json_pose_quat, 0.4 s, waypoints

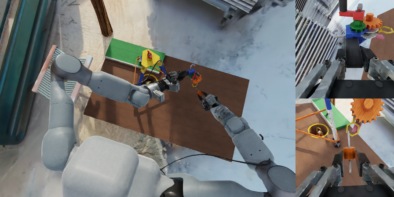R 500 -268 388, 55 58 -59, 81 -53 24, 22. L 556 -150 462, 74 -61 -29, -57 -32 -76, 24. Camera 115 -83 1541, 23 7 -97, 30 -95 0
{"right": {"position": [0.500, -0.268, 0.388], "rotation": [0.114, -0.758, -0.471, -0.436], "gripper": 0.022}, "left": {"position": [0.556, -0.150, 0.462], "rotation": [0.067, -0.557, 0.580, -0.591], "gripper": 0.024}}

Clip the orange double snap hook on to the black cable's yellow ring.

{"right": {"position": [0.508, -0.264, 0.388], "rotation": [0.118, -0.766, -0.422, -0.470], "gripper": 0.000}, "left": {"rotation": [0.066, -0.557, 0.580, -0.591], "gripper": 0.000}}
